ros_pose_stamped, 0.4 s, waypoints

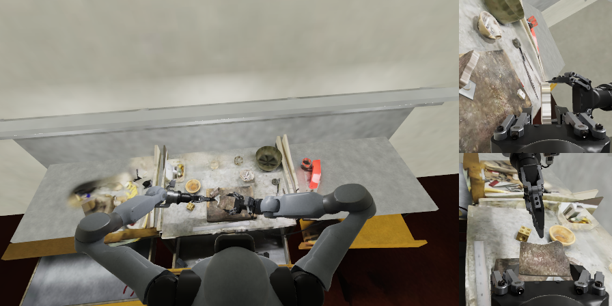R 455 37 156, 40 73 -55, 91 -26 32, 75. L 461 103 175, 4 -95 -32, -39 -31 87, 34. Camera -89 4 1258, 63 0 -78, -3 -100 -2
right_pose: {position: {x: 0.4548, y: 0.0374, z: 0.1558}, orientation: {x: -0.654, y: -0.589, z: -0.448, w: 0.158}}
right_gripper: {position: 0.0746}
left_pose: {position: {x: 0.4612, y: 0.1029, z: 0.1746}, orientation: {x: 0.799, y: -0.152, z: 0.133, w: 0.567}}
left_gripper: {position: 0.0339}

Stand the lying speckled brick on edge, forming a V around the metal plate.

right_pose: {position: {x: 0.4547, y: 0.0364, z: 0.1561}, orientation: {x: -0.654, y: -0.588, z: -0.449, w: 0.158}}
right_gripper: {position: 0.0610}
left_pose: {position: {x: 0.4616, y: 0.0564, z: 0.1630}, orientation: {x: 0.801, y: -0.151, z: 0.133, w: 0.564}}
left_gripper: {position: 0.0344}
